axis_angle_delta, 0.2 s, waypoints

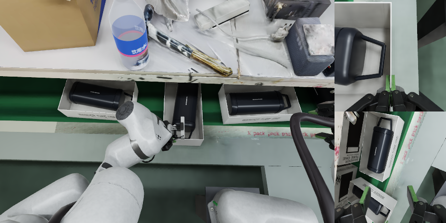R 258 -479 382, 43 0 -90, -85 -34 -40, 68. L 263 -52 97, -4 -45 -89, -100 -4 7, 3. Camera 62 -34 945, 37 1 -93, 3 -100 0

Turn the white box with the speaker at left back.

right position: 0.0 0.0 0.0; rotation: -0.89 0.36 0.29 0.2; gripper: 6.8
left position: -0.2 -5.7 0.6; rotation: 0.01 -0.05 1.00 20.2; gripper: 0.0
